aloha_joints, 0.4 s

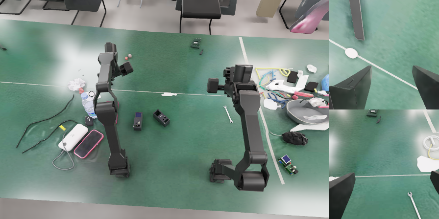R joints 0 70 74 -43 1 1, 355 -231 285, 78 -1 -63, -1 -100 0, 86. L joints 10 125 114 -58 -2 -20, 499 322 117, 35 9 -93, 48 -87 9, 47. Camera -157 24 921, 49 2 -87, 5 -100 1
[0.171, 2.177, 1.989, -1.016, -0.036, -0.342, 0.55, 0.007, 1.222, 1.299, -0.758, 0.010, 0.011, 1.00]

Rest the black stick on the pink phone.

[0.336, 2.498, 2.310, -0.913, -0.007, -0.331, 0.55, 0.007, 1.222, 1.299, -0.758, 0.010, 0.011, 1.00]
